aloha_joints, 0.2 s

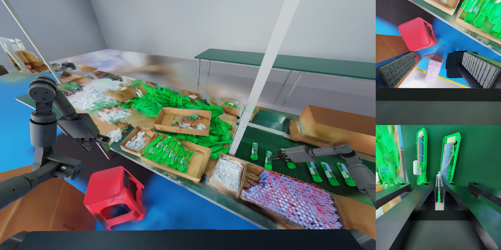R joints -94 65 122 -62 80 79 -10, 548 -565 47, 40 47 -79, -32 -73 -60, 3. L joints 37 80 -91 -110 -54 149 -54, 431 417 295, 2 -2 -100, -3 -100 2, 81. Torso joints 154. Base. Camera 56 0 774, 75 0 -66, -1 -100 -1
[0.652, 1.403, -1.585, -1.926, -0.937, 2.592, -0.948, 1.00, -1.636, 1.128, 2.130, -1.081, 1.391, 1.372, -0.167, 0.03, 0.154, 0.000, 0.000, 0.000]

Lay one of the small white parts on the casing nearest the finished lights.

[0.652, 1.403, -1.585, -1.926, -0.937, 2.592, -0.948, 1.00, -1.636, 1.130, 2.126, -1.087, 1.383, 1.370, -0.162, 0.00, 0.154, 0.000, 0.000, 0.000]
